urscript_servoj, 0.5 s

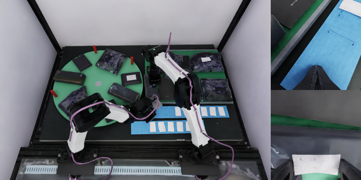R joints 28 137 126 -80 -1 109, 408 -85 82, -1 0 -100, -99 -16 1, 56. L joints -58 114 51 20 -1 0, 250 -92 15, 39 -61 -68, -84 -54 0, 0. Camera -166 -7 965, 51 2 -86, 2 -100 -2
servoj([0.4912, 2.3902, 2.2038, -1.3897, -0.0099, 1.8956]) # right
rq_move(91) # right
servoj([-1.0091, 1.9976, 0.8941, 0.3492, -0.0120, 0.0039]) # left
rq_move(255) # left

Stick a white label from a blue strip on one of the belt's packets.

servoj([0.5085, 2.4187, 2.1907, -1.3575, -0.0033, 1.9212]) # right
rq_move(40) # right
servoj([-1.0106, 2.0015, 0.8921, 0.3161, -0.0153, 0.0049]) # left
